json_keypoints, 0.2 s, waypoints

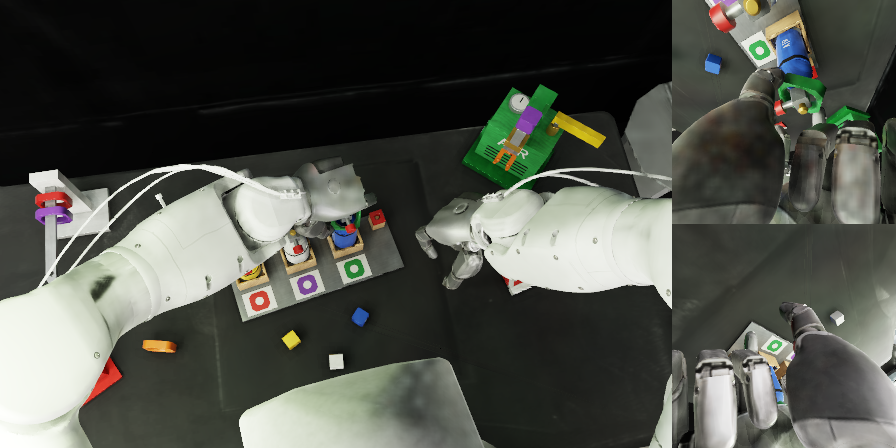R 388 -186 100, -28 0 -96, -95 -14 28, 41, tips -55 -70 201, -52 -119 200, -27 -76 100, -7 -79 93, 14 -82 85. L 491 -43 140, 20 -10 -97, 48 -86 19, 51, tips -51 66 198, -50 128 198, -26 77 98, -6 78 94, 16 80 88. Camera 170 25 1028, 32 -6 -94, -18 -98 0
{"right": {"points": [422.0, -186.1, 214.7, 416.8, -181.8, 91.1, 359.1, -190.6, 108.2], "thumb": [-55.0, -69.7, 200.7], "index": [-51.8, -119.2, 200.0], "middle": [-27.4, -76.0, 99.8], "ring": [-7.0, -78.7, 92.6], "little": [13.8, -82.0, 84.5]}, "left": {"points": [466.5, -30.6, 257.1, 507.4, -73.2, 146.8, 473.7, -12.4, 133.5], "thumb": [-51.1, 65.8, 197.8], "index": [-50.3, 128.4, 198.5], "middle": [-25.8, 77.2, 98.4], "ring": [-5.5, 78.3, 94.0], "little": [15.9, 80.4, 88.2]}}

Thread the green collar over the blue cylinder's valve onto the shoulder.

{"right": {"points": [422.0, -186.2, 214.8, 417.6, -181.8, 90.9, 358.4, -190.8, 108.4], "thumb": [-55.0, -70.2, 200.6], "index": [-51.6, -118.8, 199.9], "little": [13.9, -81.9, 84.6]}, "left": {"points": [478.4, -25.3, 254.5, 497.7, -52.2, 138.4, 483.2, -31.3, 134.0], "thumb": [-51.2, 65.6, 197.8], "middle": [-25.8, 77.2, 98.5]}}
